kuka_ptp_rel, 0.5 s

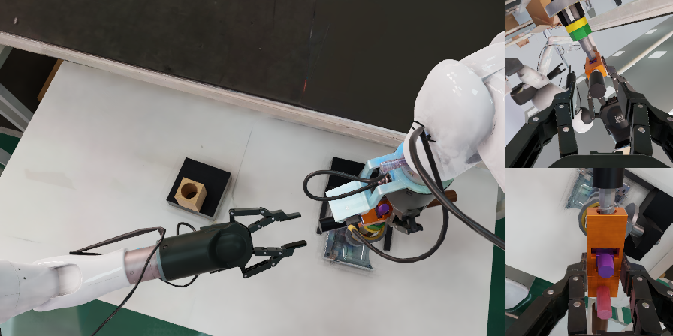R joints 140 -83 -129 56 -55 -82 10, 450 -189 257, 5 -12 -99, 91 42 -1, 32. L joints -70 49 124 -67 -52 68 -67, 390 -43 233, 41 -91 0, 83 37 42, 46. Camera 232 5 931, 34 7 -94, 20 -98 0

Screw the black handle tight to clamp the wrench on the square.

R: PTP_REL {A1 -0.84, A2 0.77, A3 2.38, A4 0.71, A5 -2.41, A6 -0.68, A7 1.22}
R: GRIP(0.0)
L: GRIP(44.7)
